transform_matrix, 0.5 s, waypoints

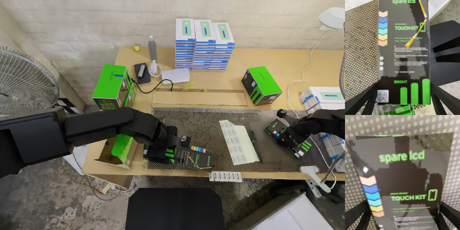R 463 -484 13, 2 1 -100, 58 -81 0, 86. L 376 21 111, -12 -44 -89, -97 25 0, 78. Base. Camera 217 23 647, 50 -1 -87, 0 -100 1
right matrix: 0.812 0.583 0.015 0.463 0.583 -0.812 0.009 -0.484 0.018 0.001 -1.000 0.013; gripper: 0.086
left matrix: -0.223 -0.968 -0.117 0.376 -0.862 0.252 -0.440 0.021 0.455 0.003 -0.890 0.111; gripper: 0.078
base: 0.000 0.000 0.000

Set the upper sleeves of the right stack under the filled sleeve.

right matrix: 0.814 0.581 0.014 0.462 0.581 -0.814 0.000 -0.482 0.011 0.008 -1.000 0.019; gripper: 0.050
left matrix: -0.224 -0.968 -0.116 0.376 -0.862 0.252 -0.441 0.021 0.455 0.001 -0.890 0.111; gripper: 0.060
